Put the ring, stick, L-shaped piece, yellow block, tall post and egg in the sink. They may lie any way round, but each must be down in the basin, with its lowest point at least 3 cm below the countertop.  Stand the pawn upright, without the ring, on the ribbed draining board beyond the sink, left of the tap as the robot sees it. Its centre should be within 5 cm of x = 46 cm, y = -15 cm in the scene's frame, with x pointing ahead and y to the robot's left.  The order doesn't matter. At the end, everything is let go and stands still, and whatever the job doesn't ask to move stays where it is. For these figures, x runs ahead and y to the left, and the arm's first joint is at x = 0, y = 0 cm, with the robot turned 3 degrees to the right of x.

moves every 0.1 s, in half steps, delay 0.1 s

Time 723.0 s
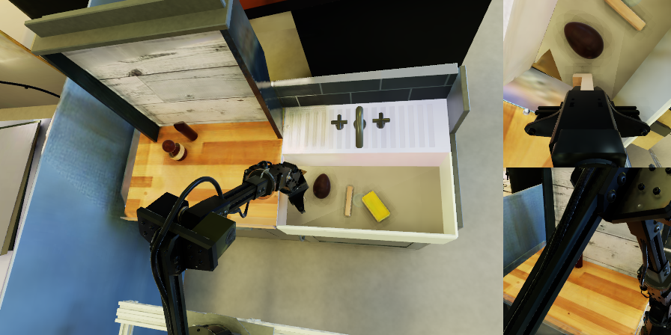C565 R468684292499600499458501591014

R508512506503506499490
R507512503503508499490
R509510504505506498490
R509508504
R509502504503504499514
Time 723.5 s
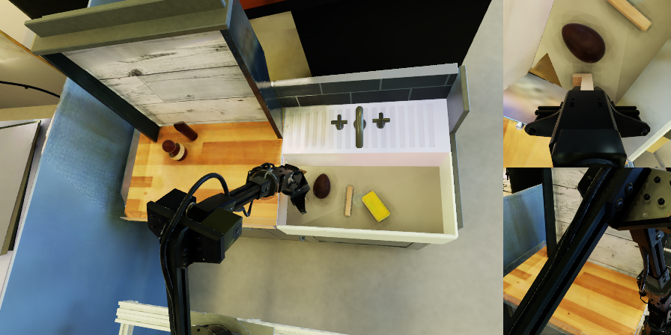C565 R468687292500600500461500592014

R507498503502502501514
R507496503503502499511
R507496503
R507496503
R508496501
R506496502
R504498502
R503498503
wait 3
R498472499
R499446497
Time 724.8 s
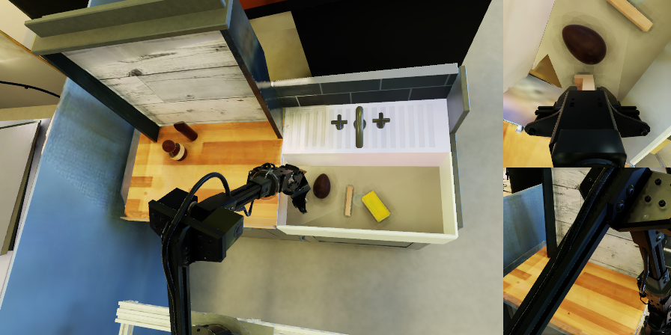C565 R469688293500600501461499592027

R495420502501492498500
R488412502499482497500
R475408509502476496529
R461404516502472494529
R441406527505466493516
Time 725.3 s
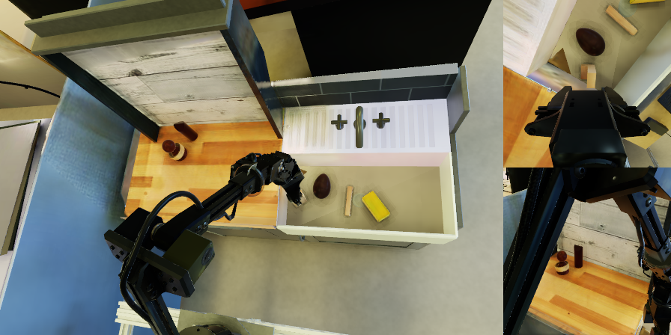C565 R467668294501600502454499589047

R432410536507464494500
R426418536505464493500
R424424535505462493500
R418430539507460494500
R415436540505460493500
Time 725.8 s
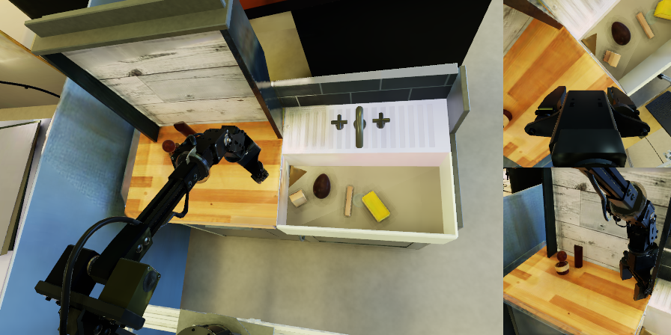C565 R452649302504600507432498573055

R420452535502464494500
R423466532502466494500
R440478524500474496500
R440482524500474496500
R437480530502472496500
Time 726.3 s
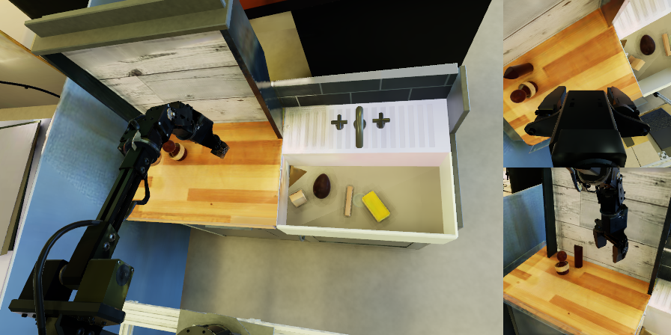C565 R436637311505599512416498554055

R438484528502474496500
R436494527502476496500
R432498532502474496500
R433502530499474497500
R435516531500474496500
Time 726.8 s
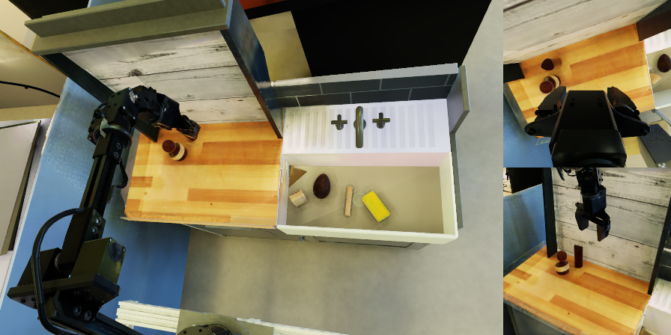C565 R421633319504598518407497536055

R436526533500476496500
R446528525497480497500
R453542523499480497500
R464552524501480498500
R473546517501484498500
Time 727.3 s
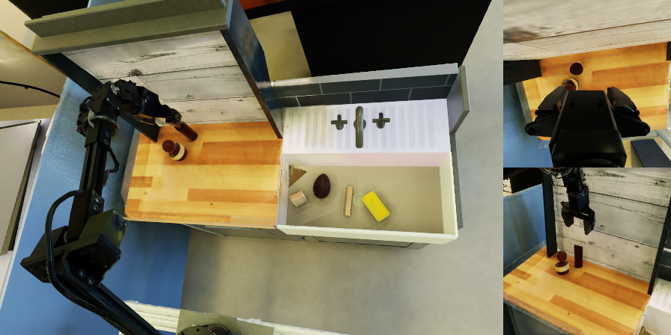C565 R409638327502598520402498520055

R483542510499490497500
R488536508499492497500
R491536505499492497500
R494530504501492498500
R495526502499494497500
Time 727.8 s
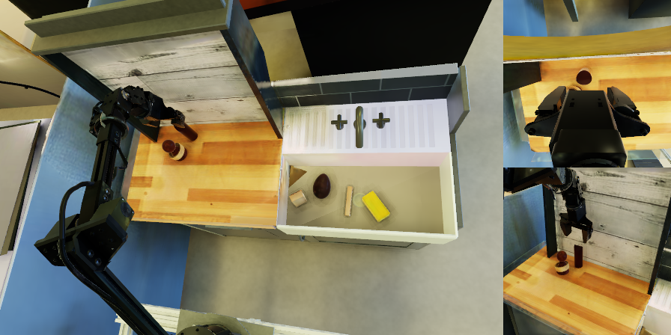C565 R407647331501598521401498513055

R496522500499494497500
R496522500498494499500
R496520500
R495520502499496497500
R495518502
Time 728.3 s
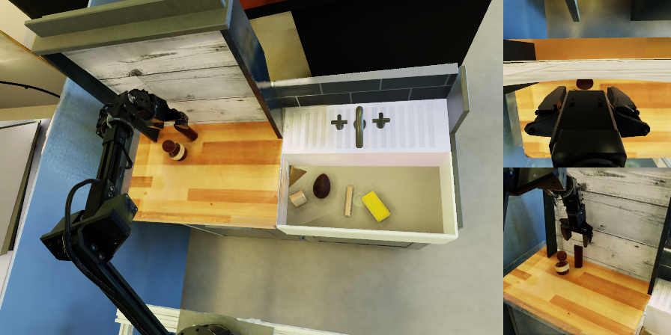C565 R406651332501598521401499511055

R494510498
R497506497
R496504498
R497506497
R497506497
R496504498
R496502498
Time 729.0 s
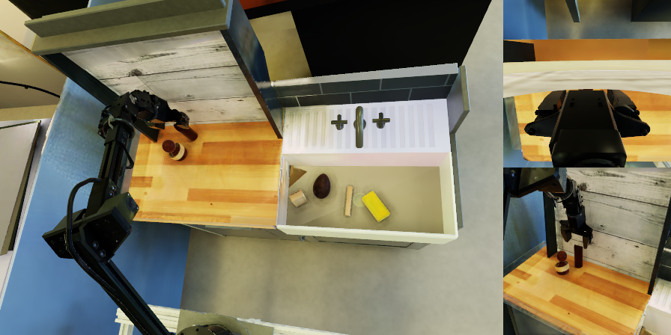C565 R406652332501598522400499510055

R499502497
hold
hold
R508512506
R516528509499504502500
R515522506
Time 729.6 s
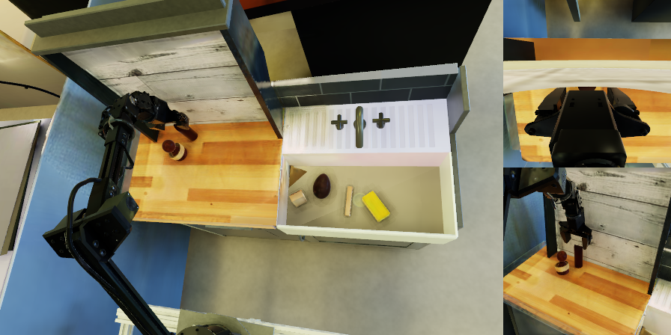C565 R406654332501598521400499508055

R510520507
R507520509
R504516506
R503516503
R504514506
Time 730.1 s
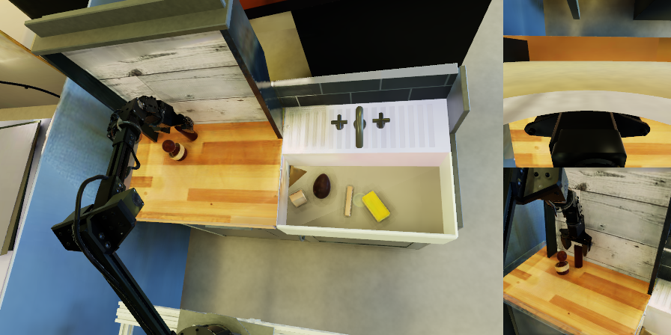C565 R405659333501598521400500508055

R505514504
R505512504
R505514504
R504510506
R505508504
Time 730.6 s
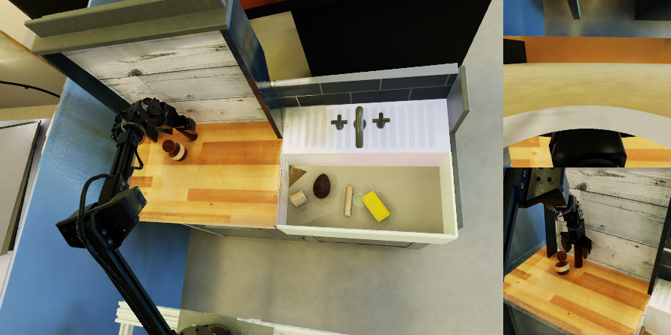C565 R405662333501598521400499508055

R504508506
R505504504501502503460
R505502504501502503460
R506502502500502500460
R506500502499504502475
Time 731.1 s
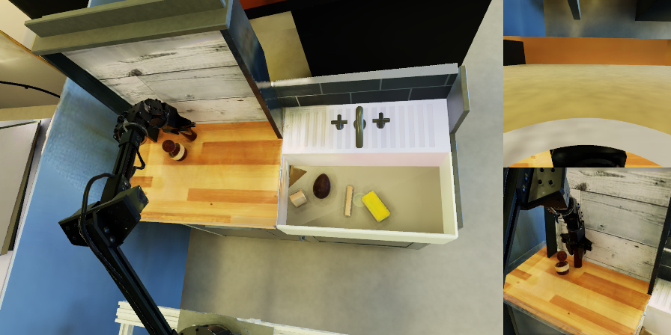C565 R405664334501598521400499508026

R506500502499504502475
R506500502499502502475
R506498502
R506500501
R504500500
R504500500
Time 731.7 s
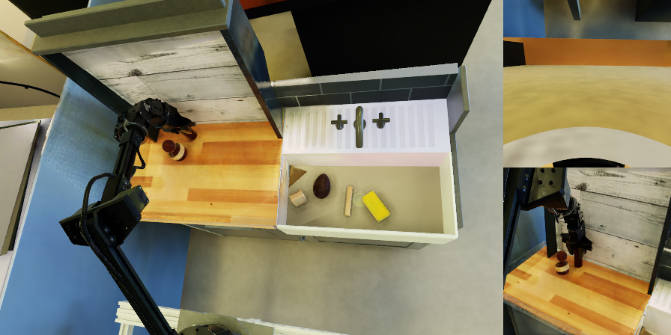C565 R405664334501598521400499508026

hold
hold
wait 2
R500468500
R499438502503500499490
R506440496
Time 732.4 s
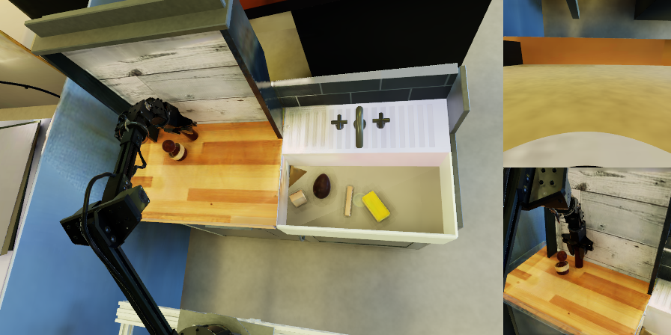C565 R406663333502598520400500508026

R512448492504502502490
R533454479501500503490
R549456471
R561458470504500502490
R564466467
